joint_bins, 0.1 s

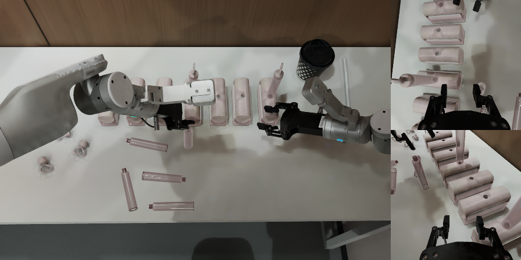R joints 81 53 -114 -68 76 -12 45, 543 -180 91, 34 83 -44, 92 -39 -2, 43. L joints -101 31 113 -86 -60 24 -29, 529 13 145, 30 -53 -79, -95 -9 -30, 42. Camera 146 3 872, 42 -1 -91, 1 -100 2

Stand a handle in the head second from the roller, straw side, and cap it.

132 126 127 125 125 136 127 156 124 132 133 125 137 124 122 157
